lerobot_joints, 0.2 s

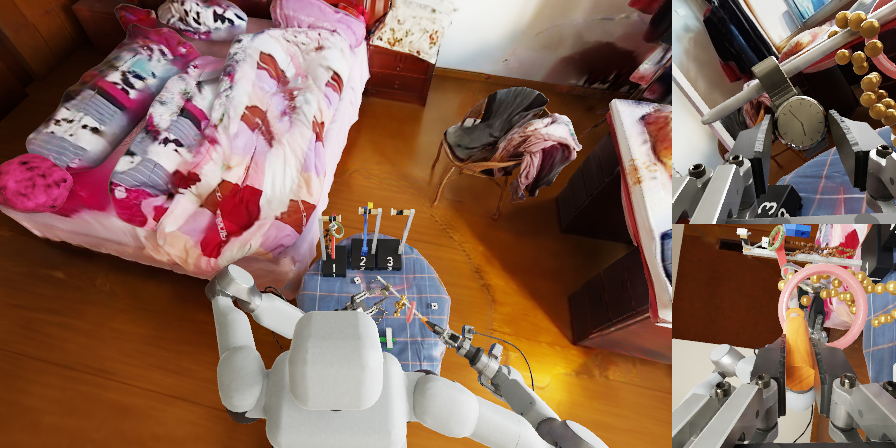R joints 51 -22 -137 94 108 -22 -72, 264 -305 229, 57 82 4, 12 -3 -99, 17. L joints -9 -68 108 -102 -24 -24 -59, 380 -158 209, 50 -86 4, -75 -46 -48, 37. Camera -100 -13 1442, 53 2 -84, 2 -100 -1
{"right_j1.pos": 51.3, "right_j2.pos": -22.4, "right_j3.pos": -137.0, "right_j4.pos": 93.6, "right_j5.pos": 108.2, "right_j6.pos": -22.5, "right_j7.pos": -72.5, "right_grip.pos": 17, "left_j1.pos": -9.0, "left_j2.pos": -67.8, "left_j3.pos": 107.8, "left_j4.pos": -101.8, "left_j5.pos": -23.8, "left_j6.pos": -23.9, "left_j7.pos": -59.1, "left_grip.pos": 37}

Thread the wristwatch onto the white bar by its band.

{"right_j1.pos": 51.3, "right_j2.pos": -22.4, "right_j3.pos": -137.0, "right_j4.pos": 93.6, "right_j5.pos": 108.2, "right_j6.pos": -22.5, "right_j7.pos": -72.5, "right_grip.pos": 0, "left_j1.pos": -6.4, "left_j2.pos": -69.5, "left_j3.pos": 107.1, "left_j4.pos": -99.2, "left_j5.pos": -20.8, "left_j6.pos": -24.0, "left_j7.pos": -61.6, "left_grip.pos": 26}
